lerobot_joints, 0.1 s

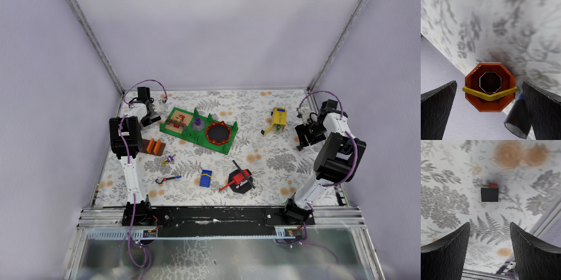R joints -23 104 76 -52 -10 -41, 323 -434 84, 24 9 -97, 34 -94 -1, 56. L joints 4 133 99 -25 -11 68, 542 413 40, 51 24 -82, -72 -41 -56, 88. Camera -170 14 965, 51 2 -86, 0 -100 -2
{"right_j1.pos": -22.6, "right_j2.pos": 104.1, "right_j3.pos": 76.4, "right_j4.pos": -52.0, "right_j5.pos": -9.8, "right_j6.pos": -40.9, "right_grip.pos": 63, "left_j1.pos": 4.0, "left_j2.pos": 132.7, "left_j3.pos": 98.7, "left_j4.pos": -24.6, "left_j5.pos": -10.8, "left_j6.pos": 68.1, "left_grip.pos": 99}

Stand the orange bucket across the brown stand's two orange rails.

{"right_j1.pos": -22.6, "right_j2.pos": 104.1, "right_j3.pos": 76.4, "right_j4.pos": -52.0, "right_j5.pos": -9.8, "right_j6.pos": -40.9, "right_grip.pos": 62, "left_j1.pos": 4.0, "left_j2.pos": 132.7, "left_j3.pos": 98.7, "left_j4.pos": -24.6, "left_j5.pos": -10.7, "left_j6.pos": 68.2, "left_grip.pos": 55}
